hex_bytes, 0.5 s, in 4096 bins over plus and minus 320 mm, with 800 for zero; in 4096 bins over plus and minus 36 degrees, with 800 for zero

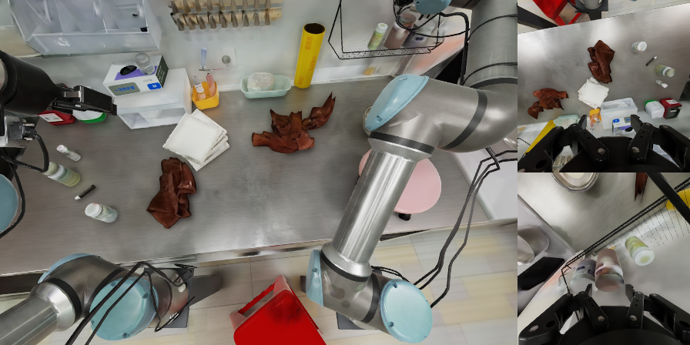R 554 434 847, 28 84 47, -87 2 49, 72. L -345 330 301, 2 88 47, -100 0 4, 88. Camera 746, 0 90 43, 100 0 0

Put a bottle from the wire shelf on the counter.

7F57F17D38028097FF000800800800800800800000
